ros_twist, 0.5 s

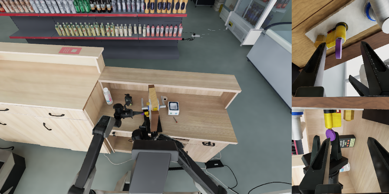R 410 17 164, 95 -20 -25, -27 -9 -96, 47. L 502 50 176, 13 -99 0, -52 -7 85, 44. Camera -59 5 1013, 65 1 -76, 1 -100 0

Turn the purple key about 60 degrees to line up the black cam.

right_twist: {linear: {x: 0.000, y: 0.000, z: 0.000}, angular: {x: 0.00, y: 0.00, z: 0.00}}
right_gripper: {position: 0.047}
left_twist: {linear: {x: 0.004, y: 0.004, z: 0.000}, angular: {x: 0.00, y: 0.01, z: 0.01}}
left_gripper: {position: 0.000}
